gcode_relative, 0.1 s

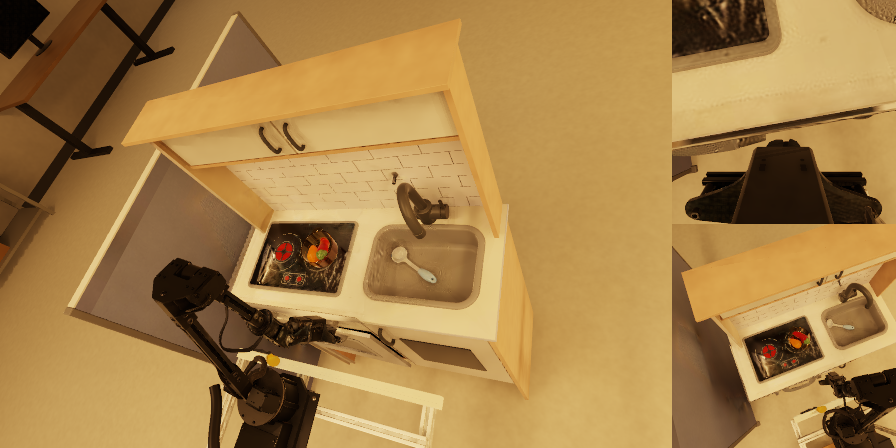R 162 -20 -26, 35 -4 -94, -14 -99 -2, 0. Camera 16 -499 744, 40 54 -74, 29 -84 -46

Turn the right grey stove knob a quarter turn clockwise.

G91 G1 X-0.7 Y-0.1 Z7.2 A0.0 B-0.4 C-0.3 S40.0
